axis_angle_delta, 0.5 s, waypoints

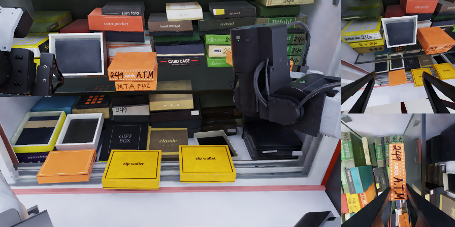R 285 -164 292, 96 -25 -14, -13 4 -99, 28. L 187 256 311, 85 -5 -52, -7 -100 -2, 97. Camera -228 -9 495, 85 3 -52, 4 -100 -1

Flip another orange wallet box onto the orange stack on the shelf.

right position: -3.7 0.8 2.5; rotation: -1.00 0.01 0.04 17.2; gripper: 1.2
left position: 0.0 0.1 0.0; rotation: 0.49 -0.62 0.62 0.2; gripper: 9.8
